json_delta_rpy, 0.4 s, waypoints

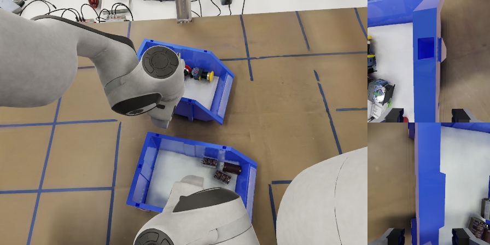R 139 -14 119, 22 -18 -96, 94 -23 25, 47. L 480 38 117, 27 2 -96, -92 31 -25, 46. Camera 112 -24 752, 41 4 -91, -3 -100 -5

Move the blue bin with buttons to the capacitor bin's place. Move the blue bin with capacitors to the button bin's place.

{"right": {"rotation": {"roll": 0.0, "pitch": 0.0, "yaw": -0.1}, "grip": 0.04}, "left": {"position": {"x": -0.2, "y": 0.0, "z": 0.8}, "rotation": {"roll": 0.1, "pitch": 0.0, "yaw": 0.0}, "grip": 0.05}}
